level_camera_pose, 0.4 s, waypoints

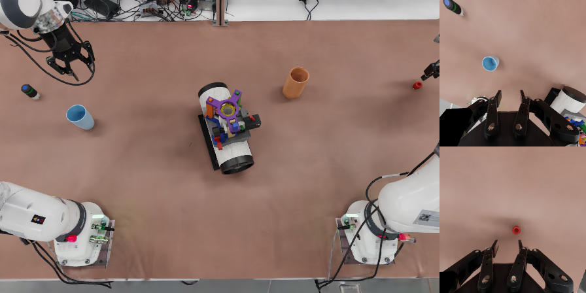R 881 927 661, -3 100 1, 97 2 25, 49. L -458 734 537, 9 97 -21, 84 3 54, 46. Camera 1038, 0 94 35, 100 0 0
R720732415497600501597502525049 L386683384509597479584503554046

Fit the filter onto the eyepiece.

R725738420500600500598500521048 L370688386508598482583503556047
